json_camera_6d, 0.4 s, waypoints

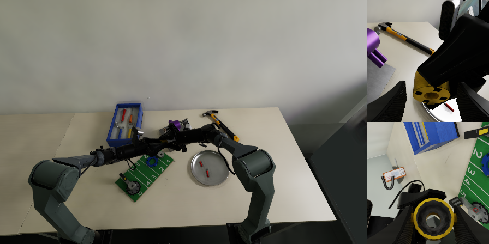R -88 89 833, -88 19 43, 40 78 48, 41. L -98 96 830, 86 -17 47, 50 24 -83, 52. Camera 895, 0 -64 -77
{"right": {"position": [-0.088, 0.089, 0.833], "rotation": [0.248, -0.596, 0.763, 0.401, 0.781, 0.479], "gripper": 0.041}, "left": {"position": [-0.098, 0.096, 0.830], "rotation": [-0.033, -0.956, -0.292, 0.505, 0.236, -0.830], "gripper": 0.052}}

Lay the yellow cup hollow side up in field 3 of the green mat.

{"right": {"position": [-0.088, 0.089, 0.832], "rotation": [0.246, -0.598, 0.763, 0.401, 0.779, 0.482], "gripper": 0.000}, "left": {"position": [-0.130, 0.104, 0.813], "rotation": [-0.030, -0.955, -0.296, 0.503, 0.241, -0.830], "gripper": 0.052}}
